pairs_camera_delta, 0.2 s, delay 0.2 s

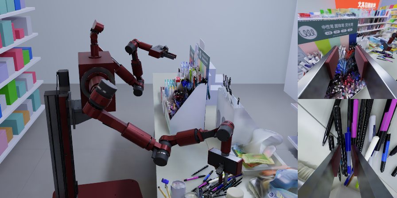R 356 397 1579, 0 94 34, -72 -24 66, 19. L 162 -278 2159, 88 37 -29, -41 31 -86, 30. Base. Camera 958, 0 -94 -34

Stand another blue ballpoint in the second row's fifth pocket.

R: position x=-5 y=+3 z=-1 rotation rx=-0.1 ry=+0.2 rz=+0.1 | L: position x=+0 y=+0 z=+0 rotation rx=+0.0 ry=+0.1 rz=+0.0 grip=-1 | base forward=+0 left=+0 turn_left=+0.0
